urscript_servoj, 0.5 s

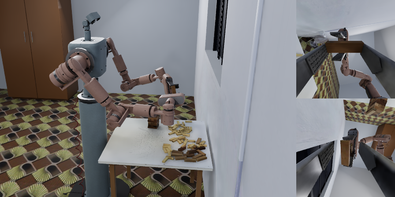R joints -54 97 116 -63 62 106 83, 543 -64 345, 7 99 -15, -99 4 -16, 55. L joints -114 -98 112 -85 -83 54 -13, 535 -30 362, 22 -97 7, -17 4 99, 70. Camera 562 -1776 946, -10 93 -34, 99 10 0
servoj([-0.9459, 1.6896, 2.0221, -1.1055, 1.0856, 1.8548, 1.4406]) # right
rq_move(82) # right
servoj([-1.9930, -1.7023, 1.9631, -1.4820, -1.4448, 0.9370, -0.2279]) # left
rq_move(37) # left

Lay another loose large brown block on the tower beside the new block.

servoj([-0.9432, 1.6552, 2.0151, -1.1339, 1.1246, 1.8776, 1.4693]) # right
servoj([-1.9914, -1.6341, 1.9897, -1.5402, -1.4818, 0.9220, -0.2714]) # left
rq_move(67) # left
